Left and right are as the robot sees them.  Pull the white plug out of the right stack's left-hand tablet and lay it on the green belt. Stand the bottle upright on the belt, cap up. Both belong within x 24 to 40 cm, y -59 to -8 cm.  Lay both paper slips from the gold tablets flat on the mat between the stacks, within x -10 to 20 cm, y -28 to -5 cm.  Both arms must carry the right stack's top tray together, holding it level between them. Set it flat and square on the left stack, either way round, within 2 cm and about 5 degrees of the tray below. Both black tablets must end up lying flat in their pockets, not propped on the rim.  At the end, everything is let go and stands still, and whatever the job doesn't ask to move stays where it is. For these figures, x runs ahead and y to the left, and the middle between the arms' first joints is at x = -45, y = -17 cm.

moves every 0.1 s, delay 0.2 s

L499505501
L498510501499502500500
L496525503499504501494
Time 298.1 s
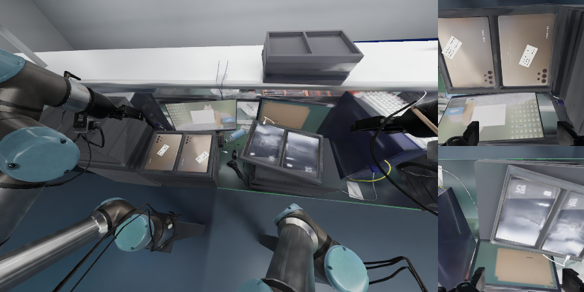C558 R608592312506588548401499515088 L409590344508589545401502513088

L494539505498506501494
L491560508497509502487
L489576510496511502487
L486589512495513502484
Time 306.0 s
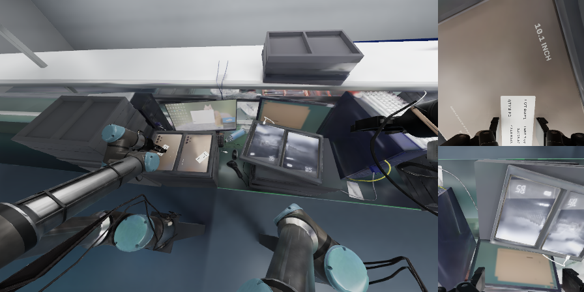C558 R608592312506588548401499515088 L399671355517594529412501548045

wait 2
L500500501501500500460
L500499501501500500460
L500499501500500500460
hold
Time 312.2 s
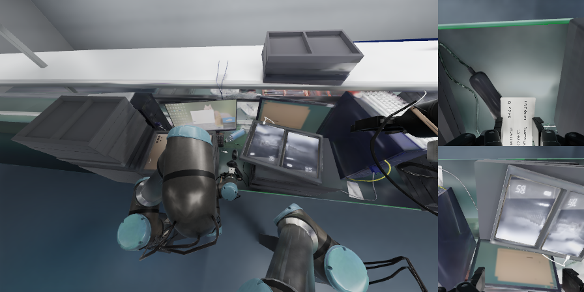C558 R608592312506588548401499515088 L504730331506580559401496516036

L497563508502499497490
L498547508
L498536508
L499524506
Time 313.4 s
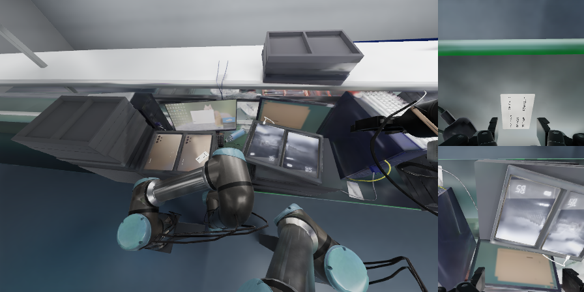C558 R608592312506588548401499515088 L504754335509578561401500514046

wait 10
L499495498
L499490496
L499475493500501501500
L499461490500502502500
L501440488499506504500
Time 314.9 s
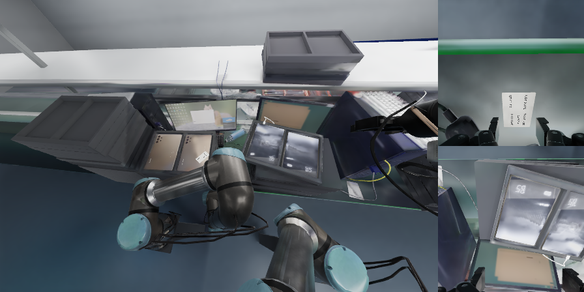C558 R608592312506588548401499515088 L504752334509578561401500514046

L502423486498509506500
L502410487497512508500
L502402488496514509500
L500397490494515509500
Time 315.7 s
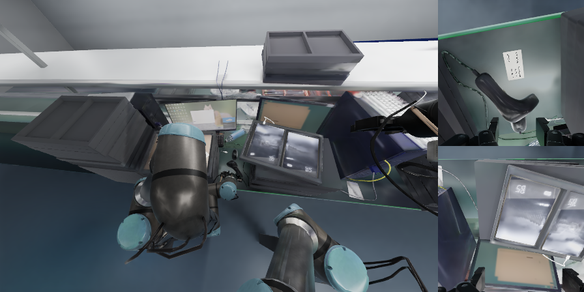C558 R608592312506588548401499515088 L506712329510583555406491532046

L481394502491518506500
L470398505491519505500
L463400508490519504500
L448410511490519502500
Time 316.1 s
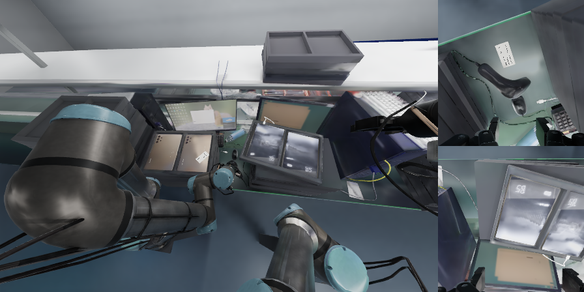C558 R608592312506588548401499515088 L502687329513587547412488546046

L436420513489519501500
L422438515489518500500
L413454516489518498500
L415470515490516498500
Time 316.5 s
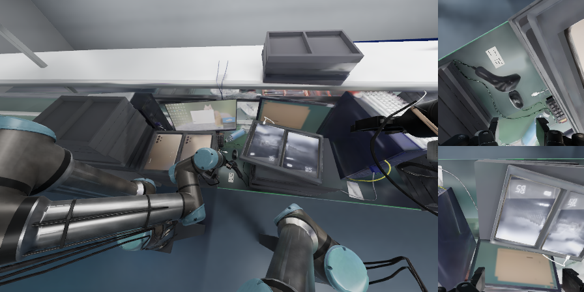C558 R608592312506588548401499515088 L490667332517591537421491560046

L420482514491514497500
L435492510493511498500
L451496507495508498500
L468499504497505499500
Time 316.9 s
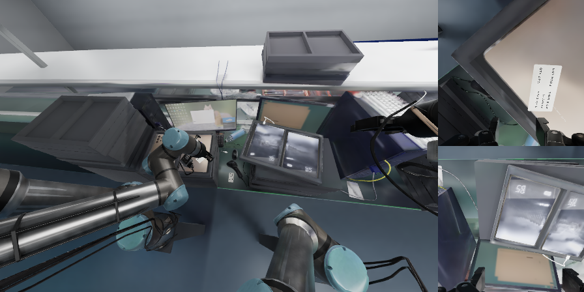C558 R608592312506588548401499515088 L470660336523594526429497570046

L481500502498503500500
L490501501
L495501501
L497501501
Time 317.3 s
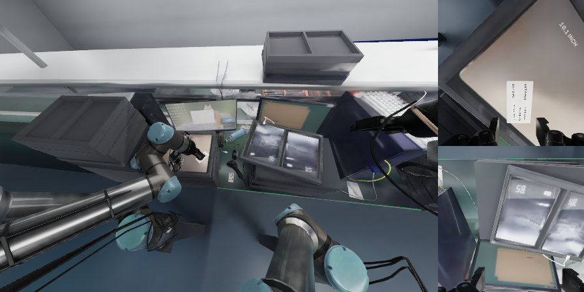C558 R608592312506588548401499515088 L463659337525594523432500573046

hold
hold
hold
hold
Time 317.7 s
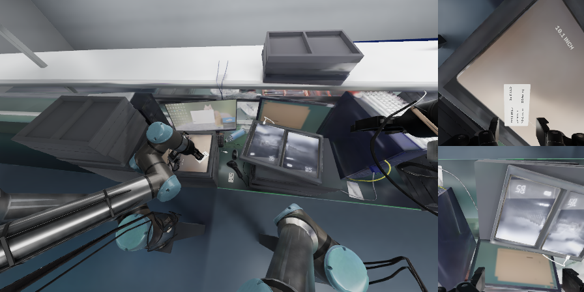C558 R608592312506588548401499515088 L462659337524594523432500574046

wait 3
L502504500
L502508501
L503520503
L504531504
L502535504
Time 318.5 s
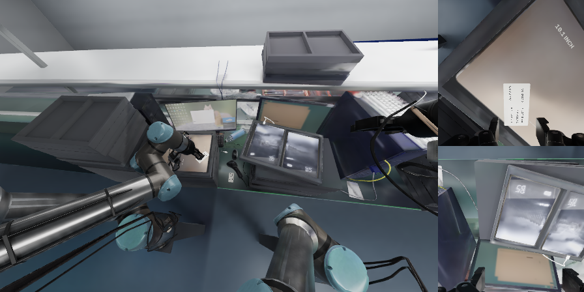C558 R608592312506588548401499515088 L463660338525594523432500574046

L502534503
L500526502
L499520500
L499514499
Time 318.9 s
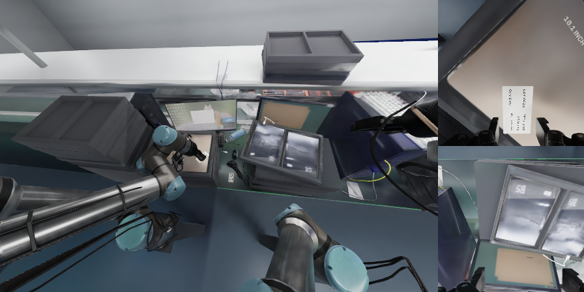C558 R608592312506588548401499515088 L464667339525594523432500574046

L498511499
L498508499
L498506498
L498504498
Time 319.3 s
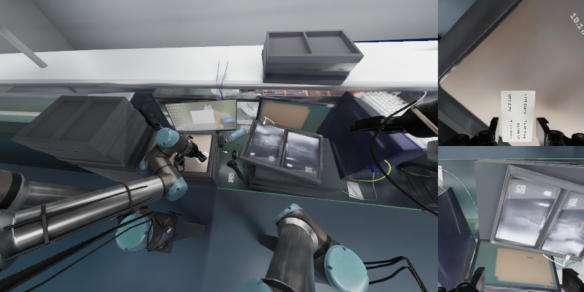C558 R608592312506588548401499515088 L464670339525594523432500574046

L498504498
L498503498
L498502499
hold
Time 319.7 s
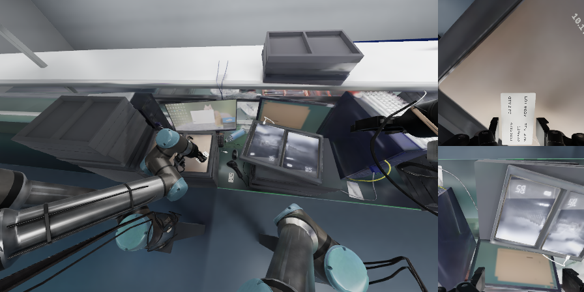C558 R608592312506588548401499515088 L464671339524594523432500574046

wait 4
L501500500
hold
hold
L501500500500499499460
L501500500500499499460
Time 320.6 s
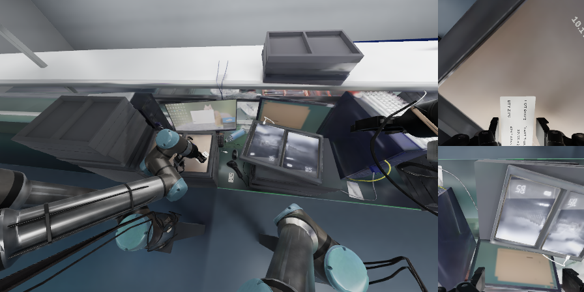C558 R608592312506588548401499515088 L463671339524594523432500574046

L500500500500499499460
hold
L499501500500500500464
L499501500500500500464
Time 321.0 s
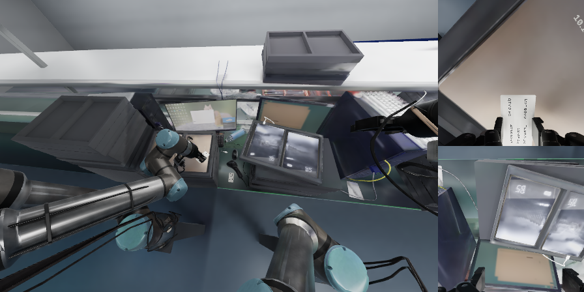C558 R608592312506588548401499515088 L464671339525594523432500573036

L499501500500500501464
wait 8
L499495499
L499490500
L506476498500499501490
L514462498501498501490
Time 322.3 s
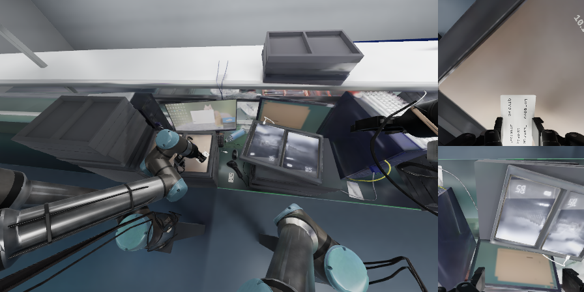C558 R608592312506588548401499515088 L463671339524594523432500573036

L538456496504493503490
L557456492506488505490
L576473488509483508490
L588490485511480510490
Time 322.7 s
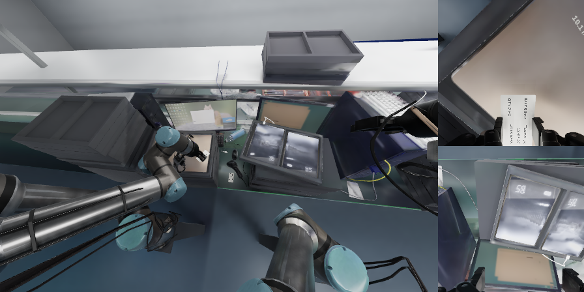C558 R608592312506588548401499515088 L468664338521595525429498570036

L585519484512478511490
L578544484513478511490
L561568486514479510490
L546584488514479510490
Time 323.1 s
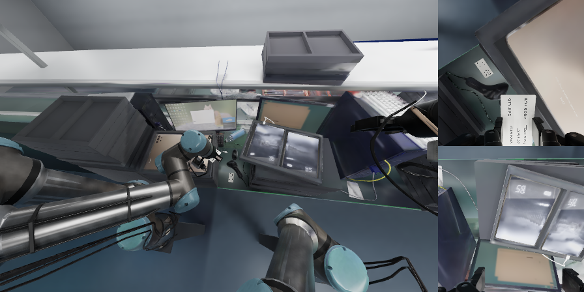C558 R608592312506588548401499515088 L487664334508593535419486557036

L531595491513480509490
L520601493513481508490
L510605495512482507490
L504607497512483507490
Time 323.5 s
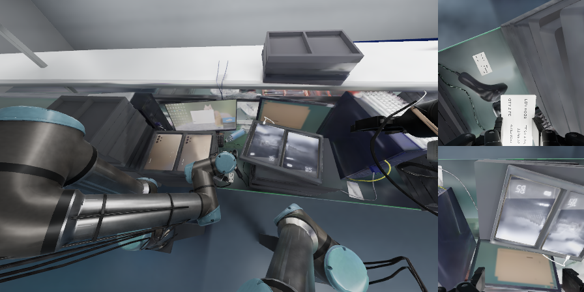C558 R608592312506588548401499515088 L497685331493589545412473540036

L498609499511483506490
L495609501510483506490
L493608505509483505490
L490607508508483505490
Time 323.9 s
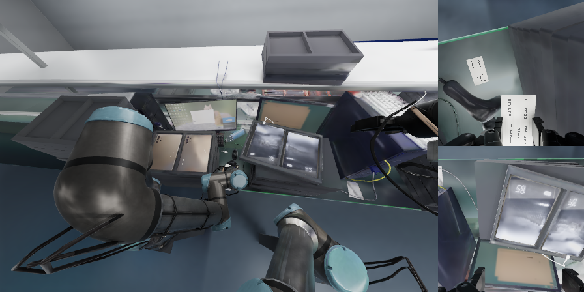C558 R608592312506588548401499515088 L497711331481584551409465523036

L488598511506485504490
L487590514505486503490
L488573514503490502490
L490559513502493501490
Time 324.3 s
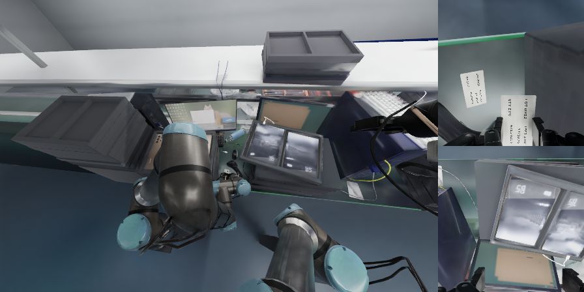C558 R608592312506588548401499515088 L494736333470580553409460509036

L493544511501496500490
L496534509
L499522507
L501513505
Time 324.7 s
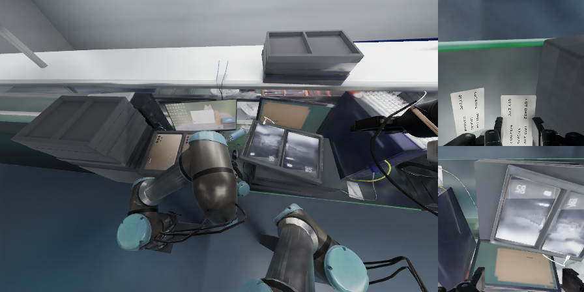C558 R608592312506588548401499515088 L491749335466579552409459503036

L502507503501500500514
L503503502501500500510
L503501502501500500510
L503500501500500499510
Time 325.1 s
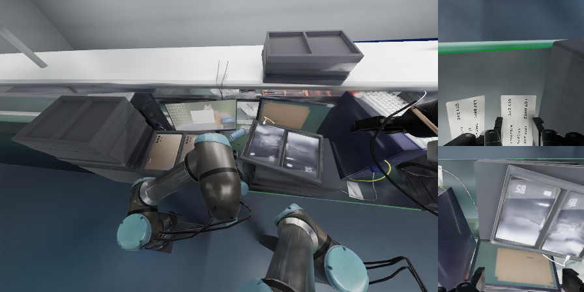C558 R608592312506588548401499515088 L491753336466578552409459502036

L503500500500500500510
hold
hold
hold
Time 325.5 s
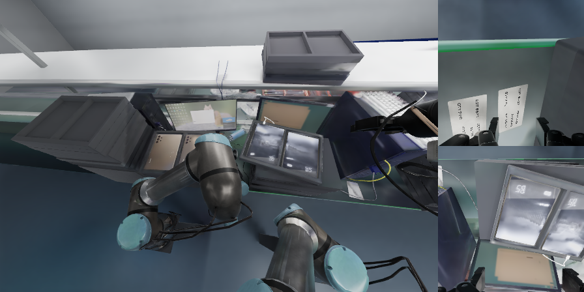C558 R608592312506588548401499515088 L492753337466578552409459502046

hold
hold
hold
hold
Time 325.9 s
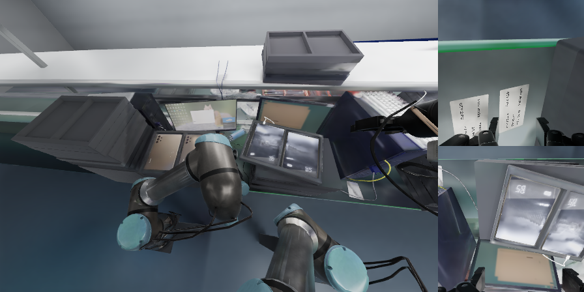C558 R608592312506588548401499515088 L492753337466578552409459502046

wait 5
L500494499
L501489497
L504473494500501499500
L506459490499502499500
L510438487497505498500
L513421485496508497500
L512408486494510496495
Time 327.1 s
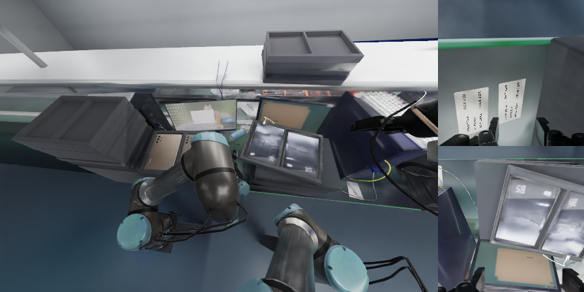C558 R608592312506588548401499515088 L493746335467579552408460503046

L511399487493512495495
L506395491491512495492
L503392494491512494492
R496504502500499500500 L499391500489512494494
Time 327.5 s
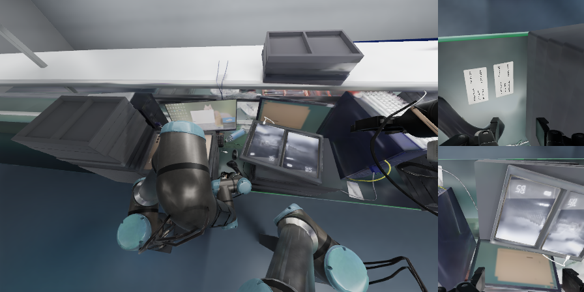C558 R608592312506588548401499515088 L497723332475583551408464513043

R492508503500498500500 L495391505489512493495
R481520508500494500491 L495393515488511492494
R471531511500491500491 L495394524487510492495
R457546517500487500480 L505402538486508492493
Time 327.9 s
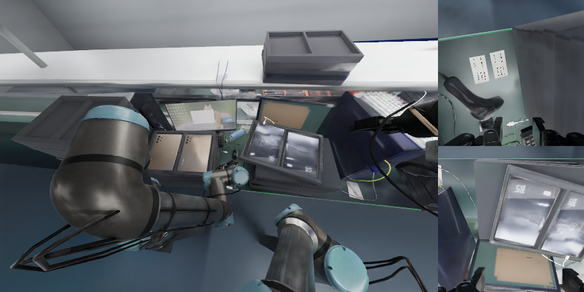C558 R607593312506588548401499513088 L497697332484588545408471525037

R445558521501484500480 L516407550485507492494
R436567525501481500472 L532421560485505493494
R430573527501479500477 L545432567485503493500
R427576528501478500471 L559446571485502494500
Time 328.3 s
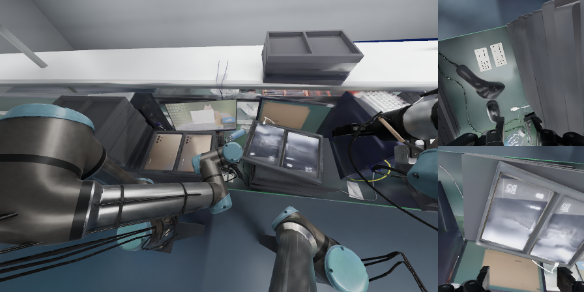C558 R597604317500587549400499502074 L499674341492594535408480534031

R425578528501478500477 L568459572486501496500
R424579527501478500471 L576471572486501497500
R424579527500478500478 L581479572486500497500
R424579527500478500471 L584487571487500498500
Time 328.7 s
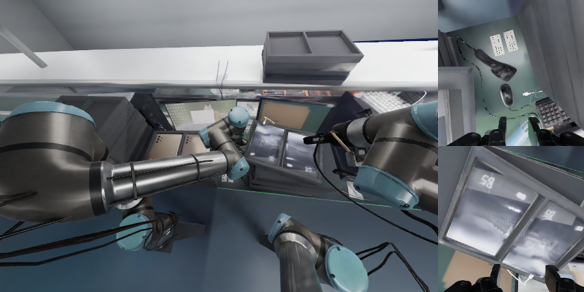C558 R580622324492587549401499484050 L514661357497597523408489537028

R424579527500478500477 L586492570487500498500
R424579527501478500471 L586496568487500498500
R425579526501478500477 L586498567487500499500
R431572524501480500475 L579500560488500499500
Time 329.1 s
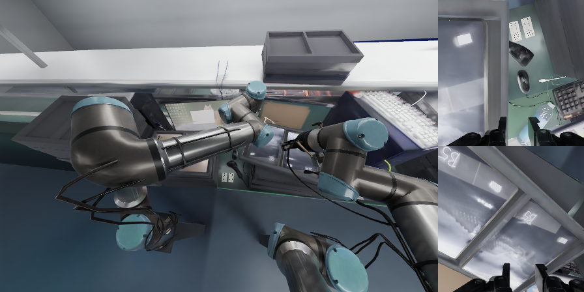C558 R562640332483587547406499466028 L535658374499599512408494538028

R437565521501482500482 L571501554490500499500
R451551516500485500485 L555503542492500499500
R462539512500489500490 L541503532494500499500
R475525507500493500494 L526503520496500500500
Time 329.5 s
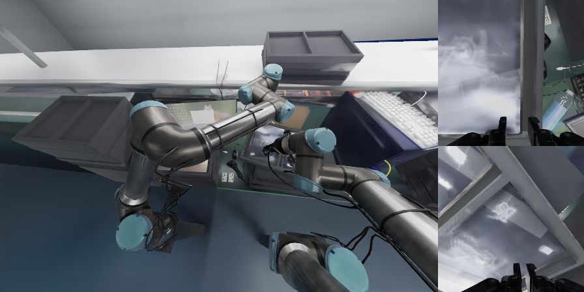C558 R547657338475586544413500451006 L554657388500600503408499538028

R485515504500496500500 L515503512
R492508502 L508503506
R496504501 L504503503
R498502500 L502503502
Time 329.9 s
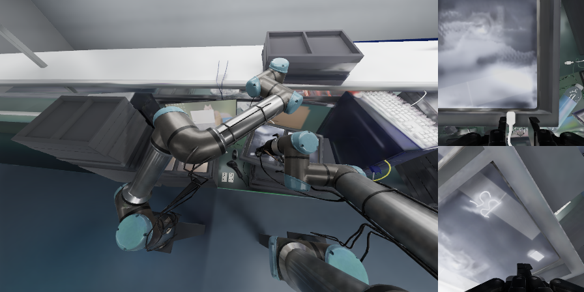C558 R541663340473586543415500447001 L560657392500600500408500538028

L500502501
L500502501
hold
hold
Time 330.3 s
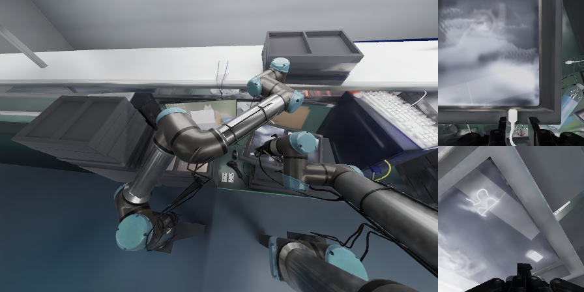C558 R540663340473586543416500446001 L561658393500600499408500538028

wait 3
R501505500 L502506501
R501512501 L504513502
R501516501 L504523503
R500519501 L504533503
R500518501 L503533502
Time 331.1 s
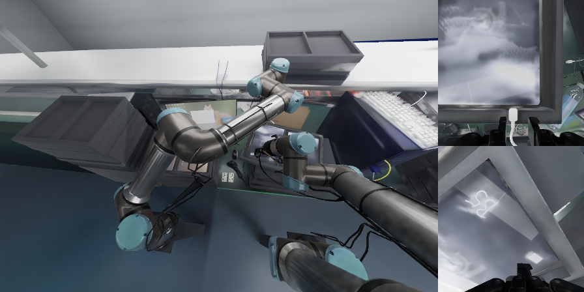C558 R541665340473586542416500446001 L561659394500600500408500538028

R500516501 L502531501
R500512500 L501523500
R500508500 L500515500
R500504500 L500510499
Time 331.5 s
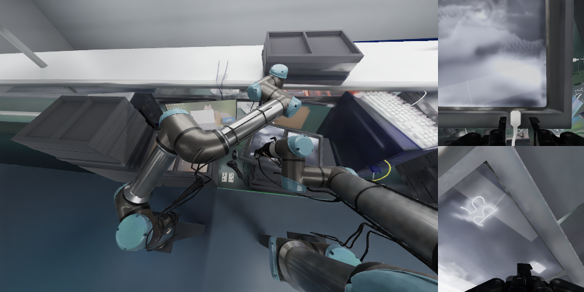C558 R541669340473586542416500446001 L562666394500600500408500538028

R500502500 L500506499
L500504499
L500503499
L500502499
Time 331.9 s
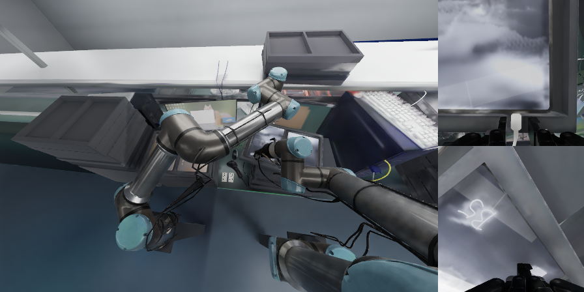C558 R541670340473586542416500446001 L562668394500600500408500538028

hold
hold
hold
hold
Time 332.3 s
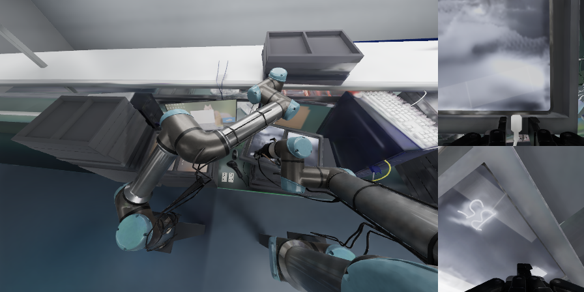C558 R541670340473586542416500446001 L562669394500600499408500538028

R500501500 L500500500500500500472
R500502500 L500500501500500500472
L500500501500500500472
hold
L500499501500500500483
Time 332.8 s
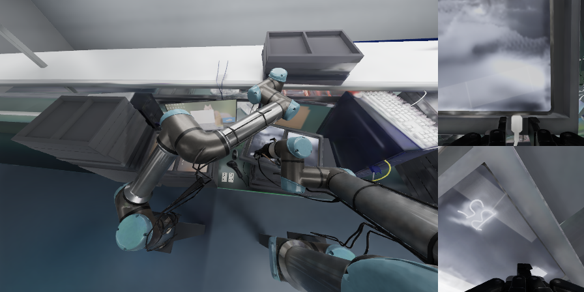C558 R541670340473586543416500446000 L562669394500600499408500538017

L499496500500500500490
L499497500500500500490
L499497500500500500490
L499497500
L499497500
L500497500
L500497500
L500497500
L500497500
L500497500
L500497500
L500497500
L500496501
L500496502
L500495503
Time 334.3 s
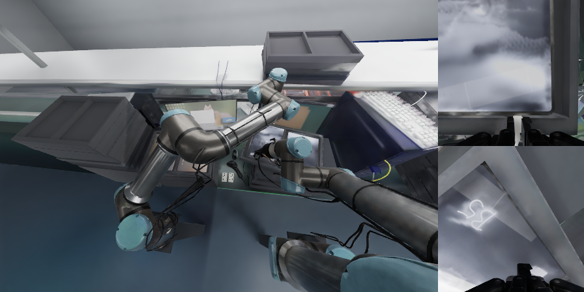C558 R540670340473586543416500446000 L562669394499600499408500538011

L500495504
L501496504
L501496505
L502496505
L502496505
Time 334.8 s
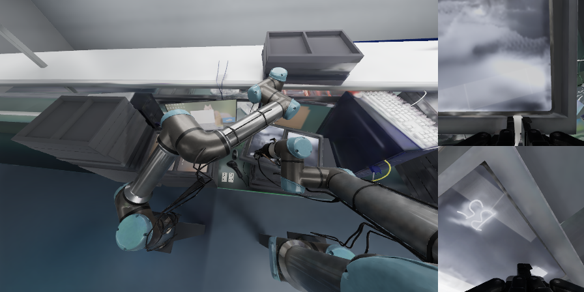C558 R540670340473586543416500446000 L562668394499600499408500538011

L502496506
L502496506
L502496505
L502496504
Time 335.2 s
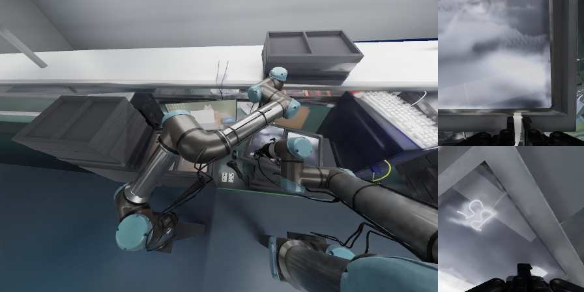C558 R540670340473586543416500446000 L562668395499600499408500538011

L502496504
L502496505
L502497504
L502497504
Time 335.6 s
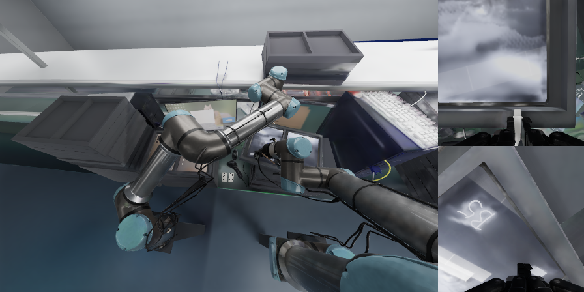C558 R540670340473586543416500446000 L563668396499600499408500538011

L502497504
L502497505
L502497505
L502498504
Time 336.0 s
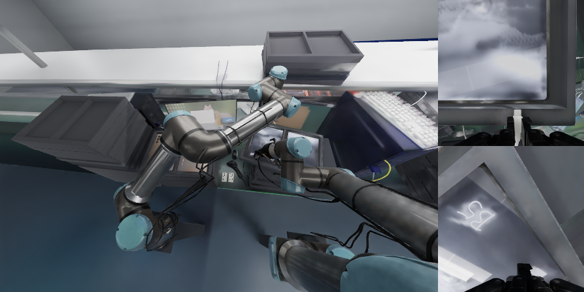C558 R541671340473586542416500446000 L563668396499600499408500538011

L501498503
L501498502
L501498502
L501498502
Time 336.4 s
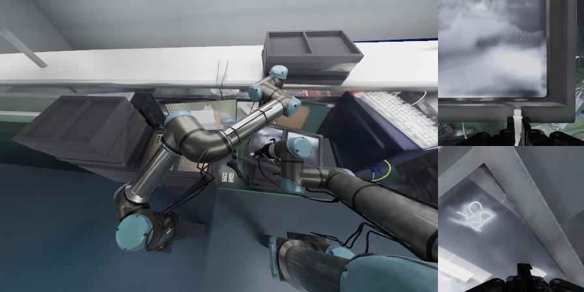C558 R541671340473586542416500446000 L563668397499600499408500538011

L501498502
L500498501
hold
hold
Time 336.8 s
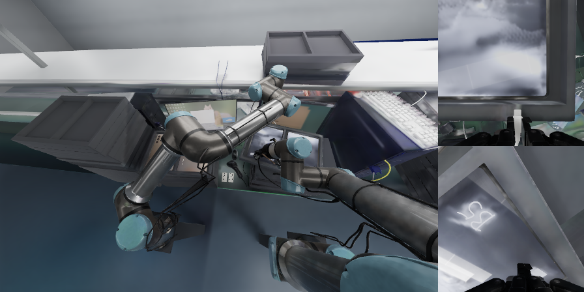C558 R541671340473586542416500446000 L563667398500600499408500538011

hold
R500494501 L497494500
R500488501 L494489500
R504472497500499499500 L490487516499499495490
R509458495 L486486531497497491490
R530460480496491494514 L479507544495495484490
R550466466491484489509 L475525554493493479490
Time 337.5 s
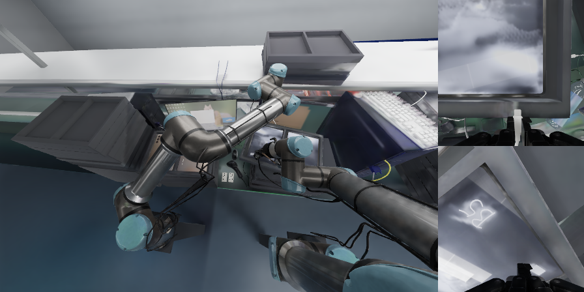C558 R541667339473587542416500446000 L562666399501600499407502538011

R569478453488478485516 L469551548492491476490
R581488444486474482516 L463570540491491475490
R588495438485473481517 L461582528491491475490
R591498435484472481512 L460587518492491475490
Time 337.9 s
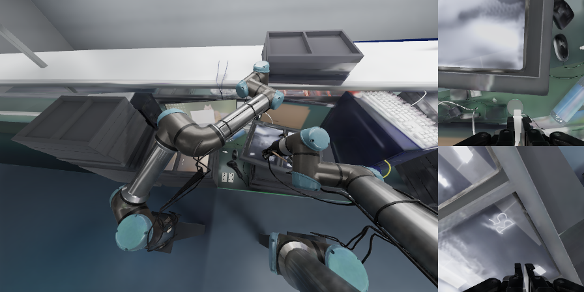C558 R553660331477592532424503435012 L556672412519598494407520531011

R591500435484472481518 L464590508493491476490
R591501435484472481515 L458600508493490479490
R584501440485474483516 L469600502493492482490
R576501446486477484512 L486593494494494484490
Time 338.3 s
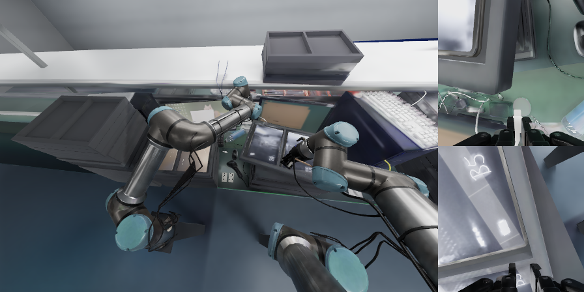C558 R575660316487598515441505419024 L547692417540591490412541522011

R560500457489482488510 L493587494495495488490
R546500468492486491506 L499582494496496491490
R529500479495491494500 L505576493498497494490
R517500487497494497500 L509572493499497496490
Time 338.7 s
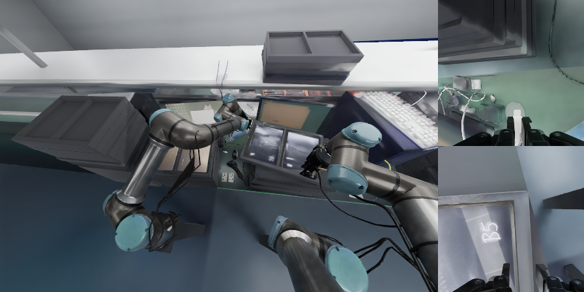C558 R592660304497600503457502410036 L545713416551585488417553516011

R509500493498497498500 L512569492500497499490
R505500496 L516567491500497501490
R502500498 L519566490501497502490
L520567488501497504490
